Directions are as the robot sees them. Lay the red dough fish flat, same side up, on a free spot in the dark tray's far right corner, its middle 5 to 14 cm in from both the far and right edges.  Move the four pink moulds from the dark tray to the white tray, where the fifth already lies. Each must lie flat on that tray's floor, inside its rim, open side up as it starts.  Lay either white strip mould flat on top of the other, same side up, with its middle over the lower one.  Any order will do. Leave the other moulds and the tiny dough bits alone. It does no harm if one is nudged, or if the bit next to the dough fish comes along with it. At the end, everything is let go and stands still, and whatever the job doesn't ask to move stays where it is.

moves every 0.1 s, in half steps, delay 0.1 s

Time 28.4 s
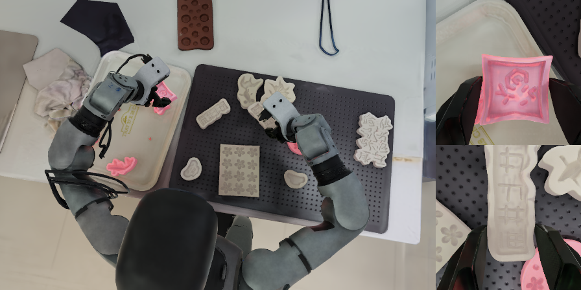C577 R537677304472591531577503563038e558630250 L465676327538587531564499423058e428635278

R454504521501470498490 L435508522500478500490
R454506521501470498490 L435508522501478502490
R449506524501466498490 L425512522499474502490
R450504522501468498490 L430512519499478502490
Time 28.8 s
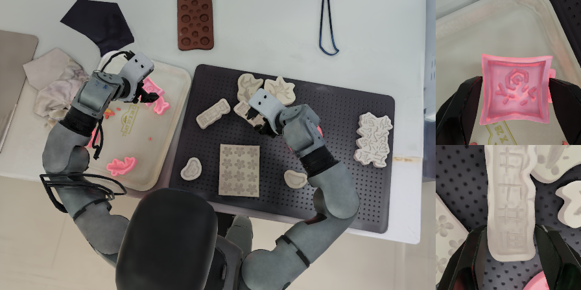C577 R528678307466591525565503576038e555630255 L455677331535586536573499431058e426635277

R456506522501468498490 L427514520499476502490
R450506524501466498490 L420516519499474502490
R454506521501470498490 L428514517497478505490
R452506523503468495490 L437528513497482505490
